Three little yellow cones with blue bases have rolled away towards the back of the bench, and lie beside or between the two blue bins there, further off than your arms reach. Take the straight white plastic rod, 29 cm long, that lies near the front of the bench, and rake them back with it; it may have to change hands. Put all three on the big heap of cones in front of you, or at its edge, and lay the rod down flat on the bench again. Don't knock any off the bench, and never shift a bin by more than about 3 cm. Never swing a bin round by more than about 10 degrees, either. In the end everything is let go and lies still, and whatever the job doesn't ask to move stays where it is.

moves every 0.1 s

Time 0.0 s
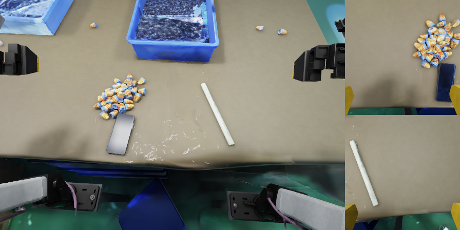C564 R584579311502588547600501494094 L406578319503588548600498498094

R492515495502497500460
R484530490504495500460
R473550483507491501476
R465555482513488501500
R461557486517486501500
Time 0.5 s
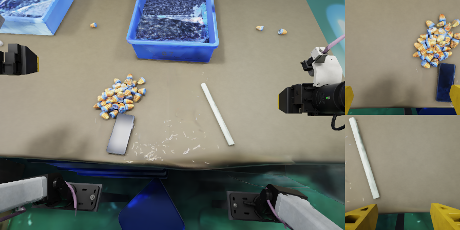C564 R575600302497589546600502503053 L406578319503588548600498498094

R461557490519486501500
R461555494519486502500
R461555495519487503500
R464550496518489503500
R467546497518491503500
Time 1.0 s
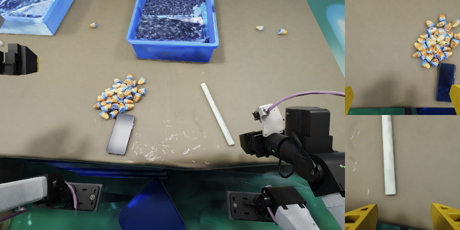C564 R559629291483581556596502526053 L406578319503588548600498498094

R476531502516495503500
R483520506513499503500
R492503510511502503500
R496494512509503503500
R499491510507503502500
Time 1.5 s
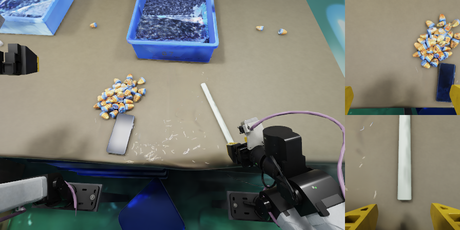C564 R553638290479575562595500532053 L406578319503588548600498498094

R500492508505503502500
R500494506504502501500
R499495505503501501500
R499496504503501501500
R499497502
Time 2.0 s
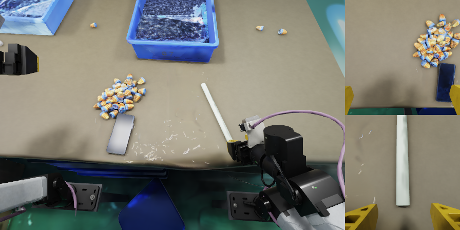C564 R553636292479573565595500530053 L406578319503588548600498498094

hold
hold
hold
hold
R498513506
R495523512
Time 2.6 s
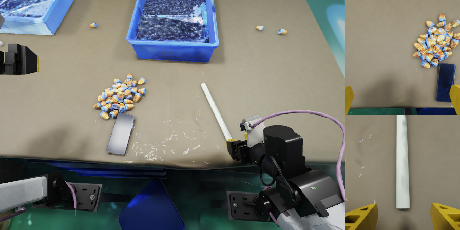C564 R553638293479572566596500530053 L406578319503588548600498498094

R495530512
R495526512
R495517512505500502500
R496514512506500502500
R497515509505500502500
